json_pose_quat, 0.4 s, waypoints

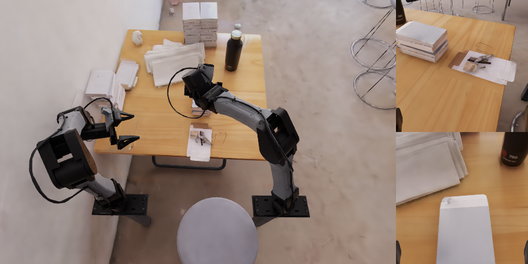R 452 -10 181, 82 -1 -58, -7 -99 -8, 98. L 258 257 172, 32 -89 -32, -94 -34 1, 98. Camera -177 -8 956, 47 2 -88, 1 -100 -1
{"right": {"position": [0.452, -0.010, 0.181], "rotation": [0.020, -0.887, 0.048, -0.459], "gripper": 0.098}, "left": {"position": [0.258, 0.257, 0.172], "rotation": [0.340, 0.667, -0.462, 0.476], "gripper": 0.098}}

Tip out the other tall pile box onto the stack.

{"done": true}
